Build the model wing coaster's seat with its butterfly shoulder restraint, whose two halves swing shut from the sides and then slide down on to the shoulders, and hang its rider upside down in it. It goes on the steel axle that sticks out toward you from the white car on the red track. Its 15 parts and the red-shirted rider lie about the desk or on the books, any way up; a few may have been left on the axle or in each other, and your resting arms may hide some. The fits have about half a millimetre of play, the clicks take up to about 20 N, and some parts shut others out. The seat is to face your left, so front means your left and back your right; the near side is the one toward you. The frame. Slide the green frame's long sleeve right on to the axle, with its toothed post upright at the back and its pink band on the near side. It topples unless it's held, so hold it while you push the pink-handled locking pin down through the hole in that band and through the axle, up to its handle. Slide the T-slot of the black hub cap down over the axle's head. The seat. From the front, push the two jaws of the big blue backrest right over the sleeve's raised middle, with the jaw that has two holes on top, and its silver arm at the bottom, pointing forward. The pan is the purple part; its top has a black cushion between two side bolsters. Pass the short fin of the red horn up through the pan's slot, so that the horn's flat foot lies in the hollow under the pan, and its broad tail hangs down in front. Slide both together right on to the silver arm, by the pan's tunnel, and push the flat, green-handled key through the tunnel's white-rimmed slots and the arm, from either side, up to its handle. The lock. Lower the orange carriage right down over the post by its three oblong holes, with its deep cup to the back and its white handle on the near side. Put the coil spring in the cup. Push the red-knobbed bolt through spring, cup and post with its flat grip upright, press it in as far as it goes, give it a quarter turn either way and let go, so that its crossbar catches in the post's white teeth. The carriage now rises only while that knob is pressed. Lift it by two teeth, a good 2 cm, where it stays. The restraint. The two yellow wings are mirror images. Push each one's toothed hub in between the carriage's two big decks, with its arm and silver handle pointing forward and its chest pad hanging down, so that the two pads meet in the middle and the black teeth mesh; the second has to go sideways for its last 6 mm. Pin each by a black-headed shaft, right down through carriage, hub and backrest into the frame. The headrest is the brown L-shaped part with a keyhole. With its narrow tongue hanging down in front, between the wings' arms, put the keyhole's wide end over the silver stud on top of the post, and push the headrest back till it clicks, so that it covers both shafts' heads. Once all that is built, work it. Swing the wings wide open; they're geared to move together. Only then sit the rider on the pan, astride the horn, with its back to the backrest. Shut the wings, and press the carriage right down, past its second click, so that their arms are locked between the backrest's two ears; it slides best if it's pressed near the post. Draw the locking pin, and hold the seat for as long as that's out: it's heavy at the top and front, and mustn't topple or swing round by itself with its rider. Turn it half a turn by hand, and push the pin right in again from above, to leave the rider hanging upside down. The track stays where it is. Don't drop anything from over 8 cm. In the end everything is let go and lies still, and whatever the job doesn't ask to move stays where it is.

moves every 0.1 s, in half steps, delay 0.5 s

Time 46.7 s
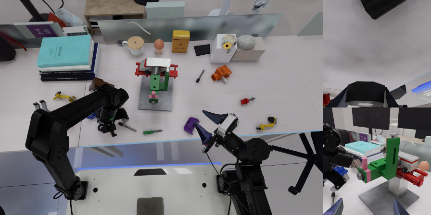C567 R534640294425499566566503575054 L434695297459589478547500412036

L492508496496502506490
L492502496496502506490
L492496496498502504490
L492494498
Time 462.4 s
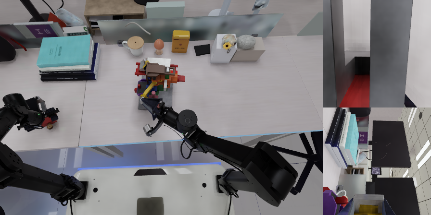C567 R484649313415499552502400500030 L369696308488596524589500545062

L555494529501488472490
L560488535502488468490
L550490531501488472490
L555488527498488470490
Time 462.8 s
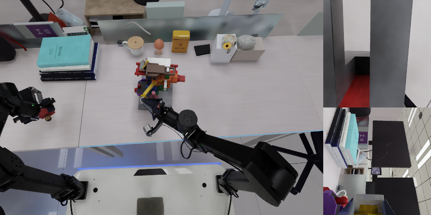C567 R484649313415499552502400500030 L378686316501596528586484548062

L563486529496488468490
L555488525497490472490
L559486523496490470490
L565482523494488466490
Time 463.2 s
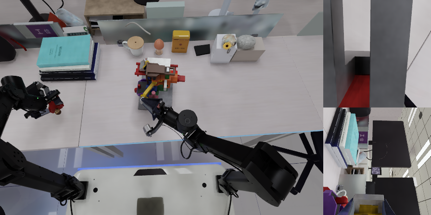C567 R484649313415499552502400500030 L387684322515594530579470554062

L553484519493488472490
L559482517491490472490
L567480519490488467490
L555482515491490472490
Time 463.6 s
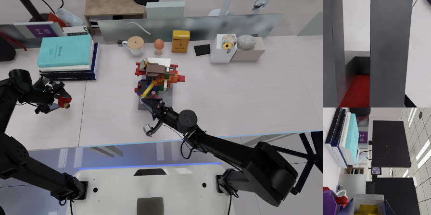C567 R484649313415499552502400500030 L397681327528591530571460558062

L557480513488490469490
L565476513484490467490
L552480509487492473490
L560478507485492471490
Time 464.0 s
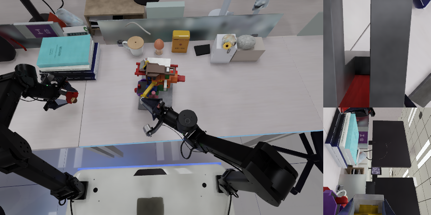C567 R484649313415499552502400500030 L407677332541587529559451565062

L568472509482490467490
L552478507485492471490
L556476503483494471490
L566470505478492467490
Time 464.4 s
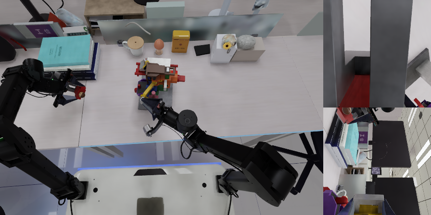C567 R484649313415499552502400500030 L418673335554581525546447571062

L550476503483494473490
L556472499481494473490
L564466501476492469490
L546474500481494475490
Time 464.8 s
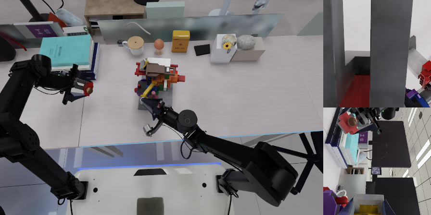C567 R484649313415499552502400500030 L428669338564574521534448578062

L552472497477496473490
L562466497472494468490
L570458498466494464490
L574454494464494464490
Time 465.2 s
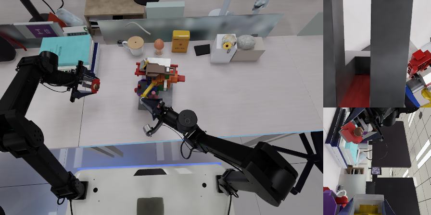C567 R484649313415499552502400500030 L436664339573567517525452584062

L571454492462496464490
L567454491462496466490
L563454491460496468490
L563452489460496468490
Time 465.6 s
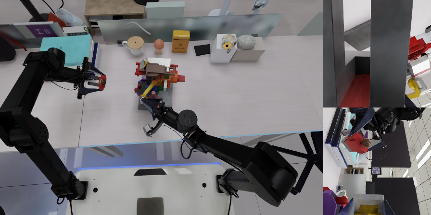C567 R484649313415499552502400500030 L448658340583556509515463592062

L557458491463498472490
L550466493469498476490
L540474492473498481490
L526480495481498485490
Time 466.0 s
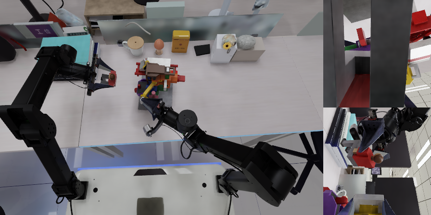C567 R484649313415499552502400500030 L460651339591542501509480598062

L522486495489500489490
L522490497492500492490
L520492497494498492490
L520490495494498492490
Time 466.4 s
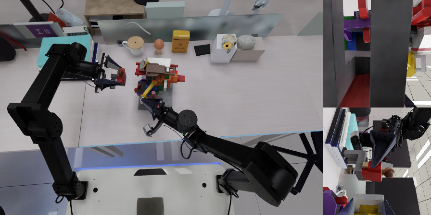C567 R484649313415499552502400500030 L468647338594533495507495600062

L518484495497500490490
L518486495497500490490
L518486493494500492490
L514484495496500492490
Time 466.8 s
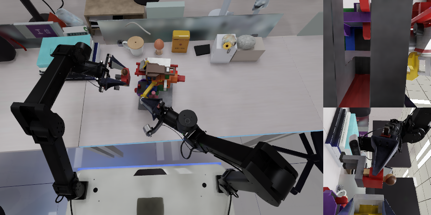C567 R484649313415499552502400500030 L472648338595532495506498600062

L508484494496500492490
L504486494496502492490
L502486494496502494490
L502486494496502492490
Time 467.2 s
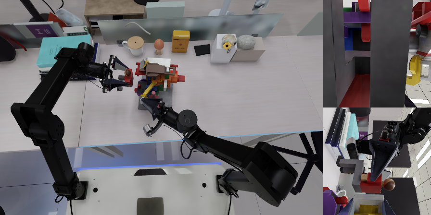C567 R484649313415499552502400500030 L474648338595531495506498600062

L502492494496500492490
L502494496496500494490
L500494498
L500490498
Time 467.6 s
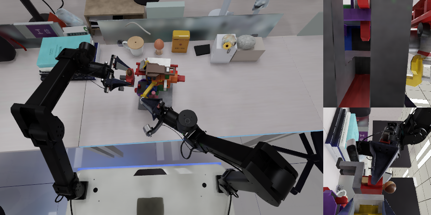C567 R484649313415499552502400500030 L475647338595531495506498600062

L500494498
hold
hold
hold
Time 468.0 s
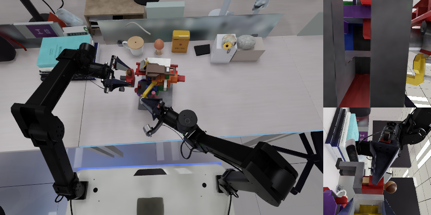C567 R484649313415499552502400500030 L475647338596528494506499600062

hold
hold
hold
L506502500
L512504501
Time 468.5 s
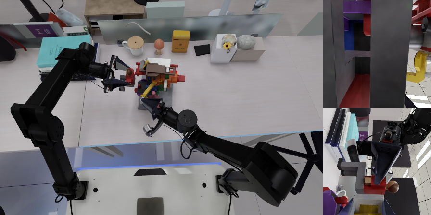C567 R484649313415499552502400500030 L475646338596528494506499600062

L516504501
L518506499
L516506501
L516506501500500498490
L514504501
L516502501
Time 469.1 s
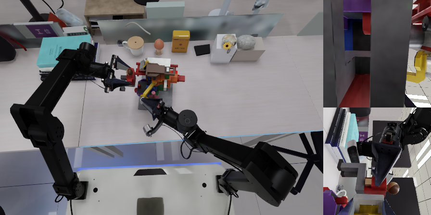C567 R484649313415499552502400500030 L477646338596528494506500600062

L516500501
L514502501
L514504503
L516506503500498500490
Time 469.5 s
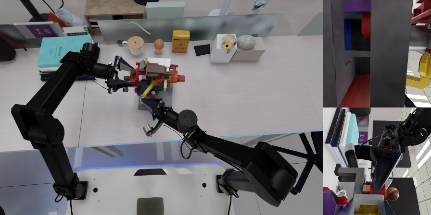C567 R484649313415499552502400500030 L480647337596527494506500600062

L516506503
L516506503
L512506503
L512510505
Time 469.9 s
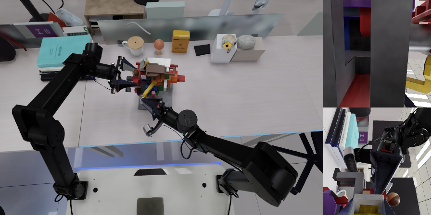C567 R484649313415499552502400500030 L482647337596526494506500600062

L512514505
L510518505
L510518507
L508514506
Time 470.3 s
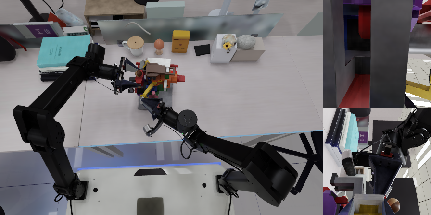C567 R484649313415499552502400500030 L485647336597525494506501600062

L506516506
L502522506
L502524508
L502524508
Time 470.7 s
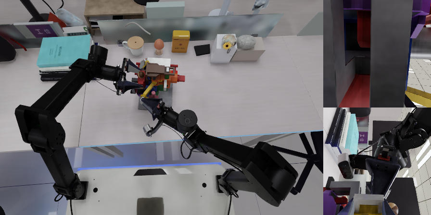C567 R484649313415499552502400500030 L487649336597524493507501600062

L502522508
L502526506
L504528508
L504530508
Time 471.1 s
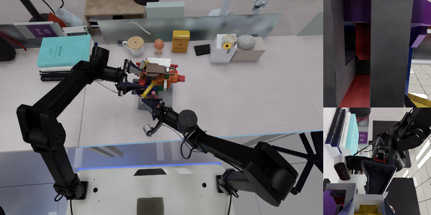C567 R484649313415499552502400500030 L488650336597524493507501600062

L504530508
L504528506
L504522506
L504516506
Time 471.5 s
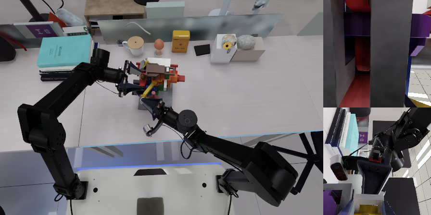C567 R484649313415499552502400500030 L488652336597524494506500600062

L504516506
L504516506
L502512504
L502506502
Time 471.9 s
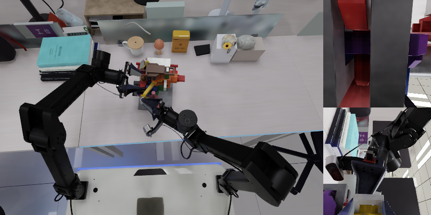C567 R484649313415499552502400500030 L488654336597525494506500600062

L500504500
hold
hold
hold
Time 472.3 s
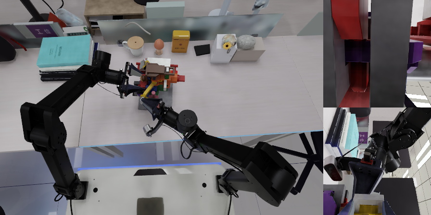C567 R484649313415499552502400500030 L488656337596526495506500600062

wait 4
L500502500500500500514
L500502500500500500512
L500502502500500500509
L496500504
L496500504
hold
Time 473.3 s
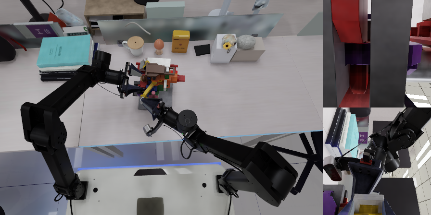C567 R484649313415499552502400500030 L488656337596526495506500600063

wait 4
L474492501
L446488503
L428484498504500502500
L426482492510502503500
L453486488508504500500
L477488481518506501500
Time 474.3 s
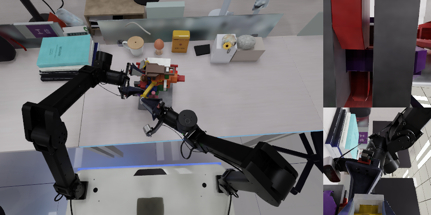C567 R484649313415499552502400500030 L488656337596526494506500600072

L489486479532506502500
L495482478540506504500
L493480482546504506500
L493486484544504506500
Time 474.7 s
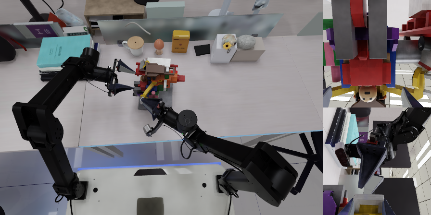C567 R484649313415499552502400500030 L474652338596528497505495600072

L493488484544504506500
L493488482544504506500
L493486482546504508500
L493488484546504508500
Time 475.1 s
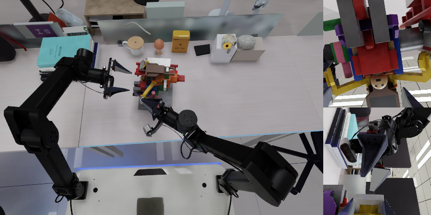C567 R484649313415499552502400500030 L473650334596529500509473596072

L491490484546504508500
L491490484544504508500
L491490486546502510500
L491490486546502510500
